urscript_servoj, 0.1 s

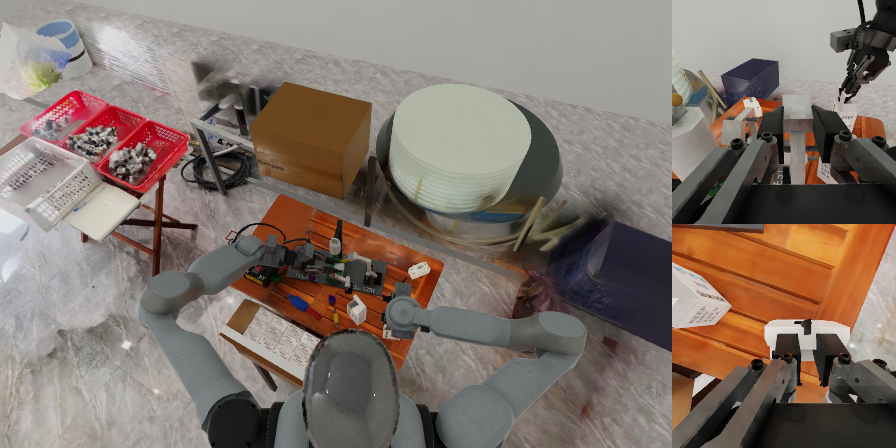R joints 8 39 -63 126 139 -5 80, 377 -144 92, 30 -3 -95, -11 -99 -1, 14. L joints 153 49 -86 -70 -88 -32 62, 510 36 206, -8 -97 -22, -100 9 -3, 24. Camera -110 4 1338, 57 3 -82, 3 -100 -2
servoj([0.1469, 0.6762, -1.0910, 2.2012, 2.4249, -0.0928, 1.3983]) # right
rq_move(220) # right
servoj([2.6746, 0.8614, -1.4987, -1.2276, -1.5407, -0.5555, 1.0754]) # left
rq_move(193) # left

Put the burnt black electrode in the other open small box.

servoj([0.1947, 0.6852, -1.1864, 2.1934, 2.4156, -0.0519, 1.3475]) # right
rq_move(255) # right
rq_move(255) # left
